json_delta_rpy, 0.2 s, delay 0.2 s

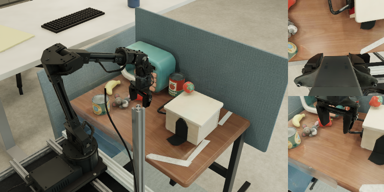R 236 -10 133, -4 0 -100, -9 -100 0, 56. Camera -337 -606 734, 58 58 -58, 71 -71 0

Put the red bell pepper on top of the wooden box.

{"arm": {"position": {"x": 18.5, "y": 20.1, "z": -2.4}, "rotation": {"roll": -0.3, "pitch": -0.2, "yaw": -1.3}}}
